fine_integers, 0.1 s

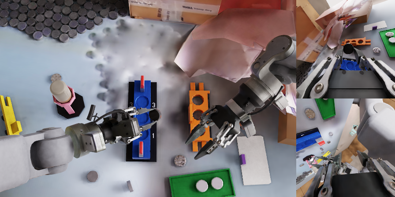R 241 -92 248, -43 80 -41, -80 -14 58, 53. L 363 -17 169, 27 -82 -50, -91 -5 -41, 33. Camera 118 44 1002, 34 -7 -94, -20 -98 0
24060,-9193,24822,-15746,19047,15724,5302,36341,-1669,16896,15668,-18690,13024,3315

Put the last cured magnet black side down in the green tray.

25456,-9017,26737,-14913,17524,17348,5400,31786,-2128,19248,13444,-17517,15546,0
